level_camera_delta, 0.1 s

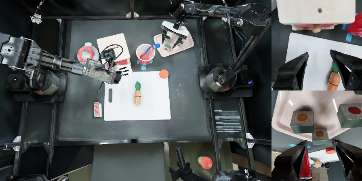R 193 844 463, -20 90 -38, 87 -1 -49, 57. L -80 791 270, 4 91 41, 95 -16 27, 50. Camera 888, 1 98 22, 100 -1 0

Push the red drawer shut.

R503456505500501499501 L506493491499501497501
